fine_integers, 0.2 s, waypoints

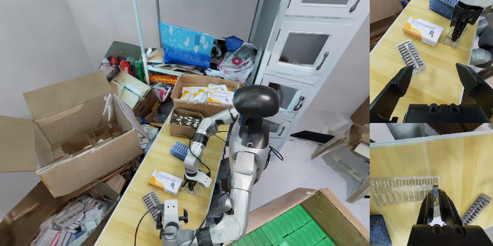R 177 135 39, -11 22 -97, 20 96 20, 9. L 214 285 114, 24 -68 -69, -94 -35 2, 82. Camera 92 515 920, 21 -65 -74, -95 -31 0
17730,13467,3894,-2801,-29748,-3222,882,21398,28525,11450,20867,-14290,8714,8156

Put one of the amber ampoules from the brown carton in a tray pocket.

17534,13559,3551,-2813,-29714,-3231,261,21392,28525,11439,20882,-14283,8726,8220
